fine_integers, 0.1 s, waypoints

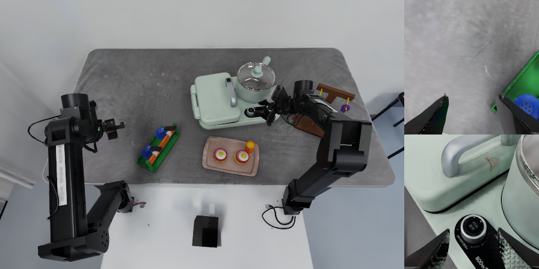R 365 -207 109, 38 70 -61, 88 -48 0, 47. L 182 344 218, 48 12 -87, 25 -97 0, 46. Camera -177 5 860, 49 2 -87, 2 -100 -1
36506,-20736,10916,-21287,-12599,-10455,4686,18232,34378,21816,-29533,-3835,-7825,4608

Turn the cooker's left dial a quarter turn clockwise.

36555,-20820,10921,-21282,-12514,-10376,4662,18208,34134,21954,-29619,-3407,-8003,4596
